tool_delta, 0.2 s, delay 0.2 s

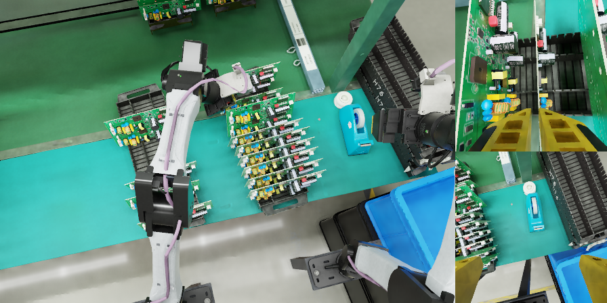R 354 631 262, -1 88 47, 100 0 1, 94. L 7 823 419, 54 80 28, 29 13 -95, 7. Camera 939, 0 95 31, 100 0 0

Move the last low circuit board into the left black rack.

R500500500500500500501 L495501503500500500507
